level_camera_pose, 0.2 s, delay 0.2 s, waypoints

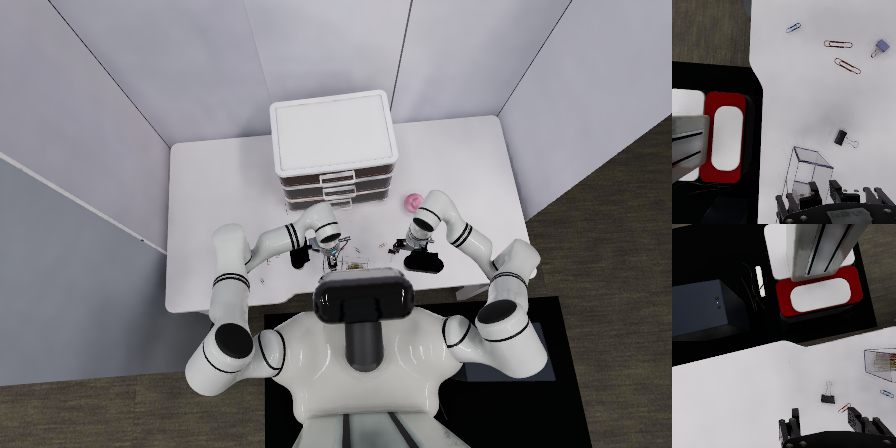R 199 1185 301, 1 100 0, -99 0 11, 58. L -32 1222 290, 1 100 1, -20 0 98, 18. Camera 1324, -1 95 31, 100 1 0
R550796325501600500401500511058 L492805322501600501480500598018

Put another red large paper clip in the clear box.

R550796325501600500401501511058 L477808327500600501444500583020
